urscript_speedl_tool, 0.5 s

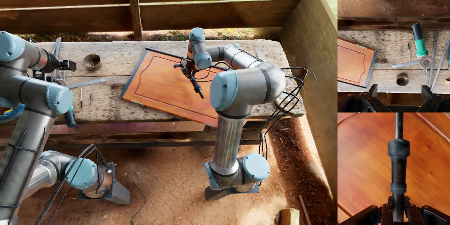R 148 991 790, 0 100 -1, -93 0 -37, 25. L -420 655 549, -2 87 49, -100 0 -3, 88. Camera 1074, 1 88 47, 100 -1 0

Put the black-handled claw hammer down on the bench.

speedl(in_tool([-0.001, 0.000, 0.000, 0.00, 0.00, 0.00]), a=5) # right
rq_move(255) # right
speedl(in_tool([0.000, 0.000, 0.000, 0.00, 0.00, 0.00]), a=5) # left
rq_move(0) # left
